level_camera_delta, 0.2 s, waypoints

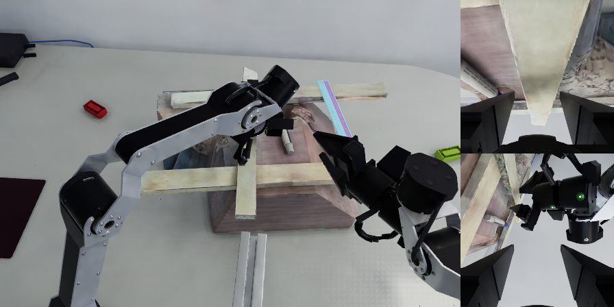R 160 490 397, -55 13 83, -34 -94 -7, 65. L 42 583 539, 4 76 65, -100 0 6, 58. Camera 777, 0 79 62, 100 0 0

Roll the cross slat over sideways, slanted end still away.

R500500500500500500499 L497503502500500501457
